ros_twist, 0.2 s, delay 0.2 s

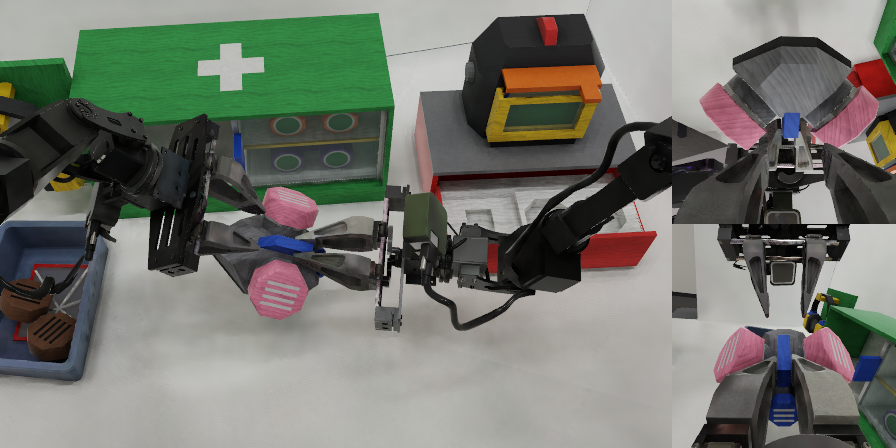R 298 61 175, 19 98 -5, 97 -18 17, 12. L 301 112 218, 4 -63 -78, 97 -17 19, 34. Camera -104 59 826, 55 -4 -83, -7 -100 0

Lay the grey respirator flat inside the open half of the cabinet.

right_twist: {linear: {x: 0.000, y: 0.000, z: 0.000}, angular: {x: 0.00, y: 0.00, z: 0.00}}
right_gripper: {position: 0.000}
left_twist: {linear: {x: 0.003, y: -0.015, z: -0.020}, angular: {x: -0.02, y: 0.03, z: -0.02}}
left_gripper: {position: 0.020}
